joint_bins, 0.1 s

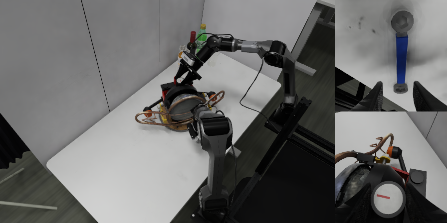R joints 17 115 -97 51 55 -77, 434 -18 229, 21 77 -61, 95 -30 -4, 42. L joints -45 108 -60 -31 44 -78, 201 8 59, -20 -37 -91, 86 -51 2, 37. Camera -79 637 1054, 41 -46 -79, -74 -67 0

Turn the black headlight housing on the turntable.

133 120 140 124 111 141 64 126 120 131 134 133 128 98
